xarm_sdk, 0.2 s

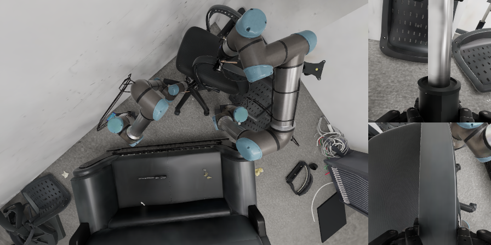R 295 -216 820, -5 5 -100, -92 38 6, 47. L 305 -192 306, 28 -72 -63, -83 -51 22, 48. Camera 87 3 1529, -11 -4 -99, -8 -100 5
right.set_servo_cartesian([295.3, -215.6, 819.7, 176.5, 1.5, -112.5])
right.set_gripper_position(460)
left.set_servo_cartesian([305.5, -192.0, 305.7, 160.8, -47.8, -44.0])
left.set_gripper_position(470)

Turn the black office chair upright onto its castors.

right.set_servo_cartesian([276.5, -204.3, 810.6, 181.4, 0.3, -110.4])
right.set_gripper_position(80)
left.set_servo_cartesian([323.7, -207.2, 300.1, 161.6, -53.2, -42.5])
left.set_gripper_position(80)
